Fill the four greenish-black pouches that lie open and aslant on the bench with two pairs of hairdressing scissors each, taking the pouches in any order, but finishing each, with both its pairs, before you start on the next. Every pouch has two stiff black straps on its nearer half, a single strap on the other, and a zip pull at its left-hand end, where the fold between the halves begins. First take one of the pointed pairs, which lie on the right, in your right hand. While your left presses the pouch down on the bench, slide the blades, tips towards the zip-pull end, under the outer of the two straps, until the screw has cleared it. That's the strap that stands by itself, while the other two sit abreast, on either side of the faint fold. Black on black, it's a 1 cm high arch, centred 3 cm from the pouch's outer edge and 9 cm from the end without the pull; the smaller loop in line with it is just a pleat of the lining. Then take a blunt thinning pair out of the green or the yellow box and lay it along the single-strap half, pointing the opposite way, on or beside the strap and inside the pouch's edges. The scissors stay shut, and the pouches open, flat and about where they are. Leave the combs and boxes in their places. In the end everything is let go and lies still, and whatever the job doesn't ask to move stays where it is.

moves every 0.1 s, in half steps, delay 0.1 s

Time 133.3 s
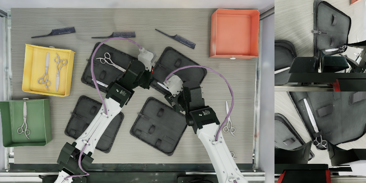C592 R548705240485594530577493563056 L520707259565568534575448460000

R480500520508494506500 L498514493
R480500520508494506500 L498514493
R490496510508494506524 L498514493
R500494500508496506524 L498514493
R505496497506496505519 L498514493
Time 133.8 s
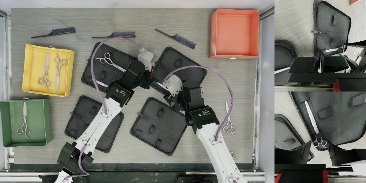C592 R545705243480592534575492566078 L520707259565568534575448460000

R524502478 L498514493
R531486466492504494500 L498514493
R534468460489506491500 L498514493
R535442456491516493500 L488498499
R534418453489526494500 L480482502
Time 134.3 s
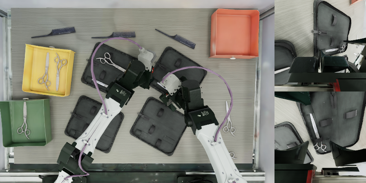C592 R543702244476590536573492568079 L520707259565568534575448460000

R533420445494558501484 L477452500
R533434432496590505484 L474422495
R535460416497614508475 L468370475
R539484408495628509485 L463320466
R544492418499638507477 L431292474506496502514
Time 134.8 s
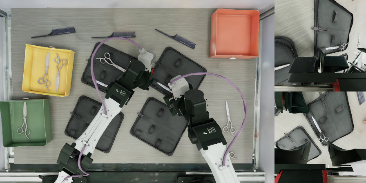C592 R541688237483587547593498537051 L517706255562573528577449463000

R548490426506644505486 L404272493515492504507
R553490435510636500481 L369308522518488509507
R561492436509626495490 L337366543516482518500
R568502446503596490493 L318418551513480525506
R573510453497568485500 L315442548509480530505
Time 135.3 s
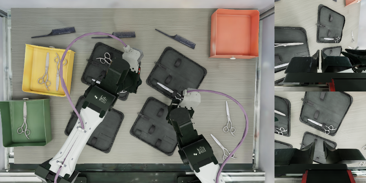C592 R538684230508583555596508475028 L498685258555577533583455466007

R574512461495544481500 L315436535509482530508
R568510465493530479500 L317424527513484528505
R566510465493524479500 L313416521516484528508
R563510465492520481500 L307408516516484528505
R557510466492516481500 L305412510514482531508
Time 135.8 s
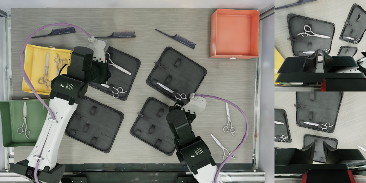C592 R541684228516583554592507461028 L465687264537585537593470477019

R547508473492512484500 L305422505511482531505
R534506483495508486500 L306432498507482533508
R522504492497504490500 L307432494505482532505
R514504498 L310436493505482532508
R506500502 L313442496508482532505
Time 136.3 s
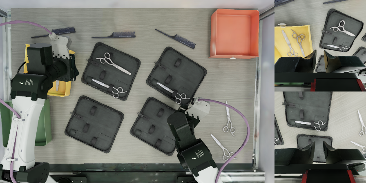C592 R546685224525583550590499457028 L431687265517591537598486489029

R499498504 L359492504510488526500
R498498503 L407542511510492520500
R496500502 L454562510507498513500
R496500502 L479550514511500509500
R496500502 L485510526518500506500
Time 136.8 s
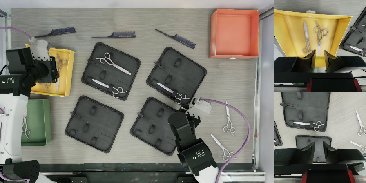C592 R547685225526583550590499456028 L413700263506594534600495494033

R496500502 L486486525518498506500
R496498502 L487468523516498505500
R496500502 L487460520513498505500
R496500502 L487462513509498505500
R496500502 L488462509509498505500
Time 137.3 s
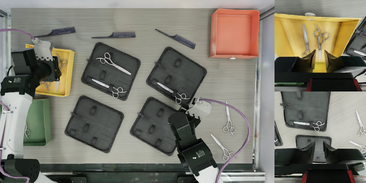C592 R547685225525583550590499456028 L413703266506592538600496494033

R496500502 L489464507508498503500
L491464508508498503500
L494464508509498502500
L497466508507500501500
L499468507507500501500
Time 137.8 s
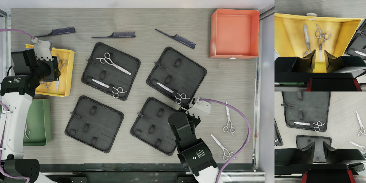C592 R547685225525582551590499457028 L412701266504592539600498494033

L501476506
L502490504
hold
L500506497
L501508496
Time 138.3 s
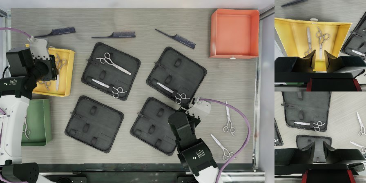C592 R547685225525583551590499457028 L412697267504591542600498494033

L501508496
L501508496
L500508497
L500506497
L500506497
L501506498
L501506498
L500506500
L498506499
L505526494
L510544487
L510556487
L507552488
L506536502
